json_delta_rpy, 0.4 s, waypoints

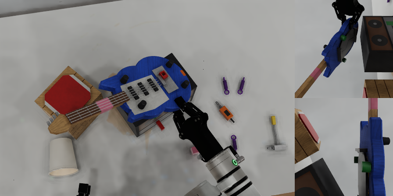R 328 -104 182, 93 36 -1, 19 -46 87, 18. L 197 131 153, 95 -32 -1, -1 0 -100, 29. Camera 109 15 1037, 28 -6 -96, -22 -97 0

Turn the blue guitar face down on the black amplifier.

{"right": {"position": {"x": -0.7, "y": 11.1, "z": 30.7}, "rotation": {"roll": 46.4, "pitch": 15.3, "yaw": 6.1}, "grip": 0.00}, "left": {"position": {"x": 0.0, "y": 0.1, "z": -0.1}, "grip": 0.48}}
